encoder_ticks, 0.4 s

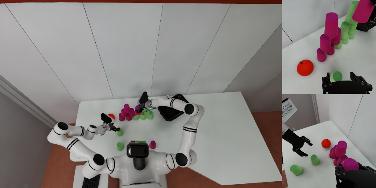R joints 103 59 -6 82 158 -26 139, 439 -3 303, 28 53 -80, 89 -46 0, 46. L joints -65 -44 4 -118 -19 15 96, 346 195 182, 41 -34 -85, -64 -77 0, 61. Camera -153 -14 1431, 54 -2 -84, -6 -100 -2
3217,2718,1979,2980,3848,1747,3629,46,1305,1543,2088,706,1837,2223,3138,61

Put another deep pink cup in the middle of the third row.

3203,2843,1997,2770,3862,1666,3617,35,1390,1485,2059,735,1892,2250,3146,62
